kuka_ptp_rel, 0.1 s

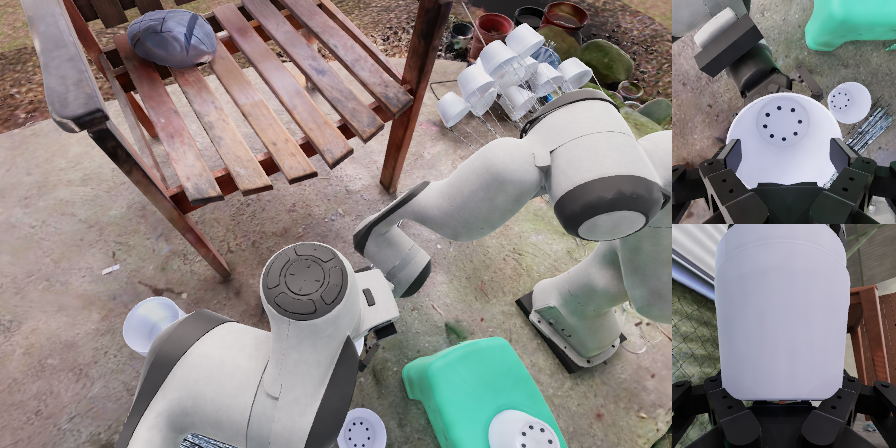R joints 53 34 6 -130 126 72 149, 118 129 278, -40 77 49, 88 47 -2, 71. L joints -16 -47 -44 -141 -34 106 10, 128 105 360, 2 -8 -100, -99 13 -3, 79. Camera 18 156 969, 42 -22 -88, -45 -89 0

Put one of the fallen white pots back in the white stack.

R: GRIP(70.8)
L: PTP_REL {A1 0.00, A2 -0.02, A3 0.04, A4 0.00, A5 0.00, A6 -0.07, A7 0.00}
L: GRIP(79.2)
